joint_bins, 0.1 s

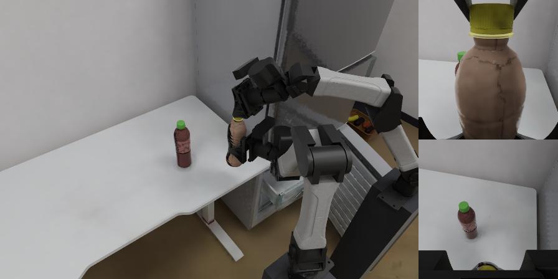R joints 48 129 137 -47 27 20, 429 135 314, 80 21 -56, 25 -97 1, 26. L joints -30 105 37 57 -45 -6, 423 139 167, 96 26 -13, 26 -97 -3, 51. Camera -139 645 913, 60 -42 -68, -58 -82 -1

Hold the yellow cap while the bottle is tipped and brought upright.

128 127 127 130 128 128 0 128 128 128 128 128 128 42
